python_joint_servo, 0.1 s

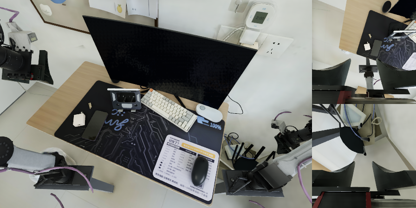R joints -56 137 76 -40 -10 -92, 183 -684 -133, 4 26 -96, 58 -79 -19, 59. L joints 10 84 111 -87 4 10, 275 441 312, 50 1 -87, -1 -100 -2, 87. Camera -84 -5 719, 54 3 -84, 3 -100 -1
right.servo_j([-0.983, 2.399, 1.330, -0.705, -0.177, -1.614])
right.gripper.move(0.059)
left.servo_j([0.175, 1.474, 1.934, -1.513, 0.075, 0.174])
left.gripper.move(0.087)

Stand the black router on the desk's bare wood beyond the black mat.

right.servo_j([-0.988, 2.495, 1.339, -0.638, -0.163, -1.638])
right.gripper.move(0.058)
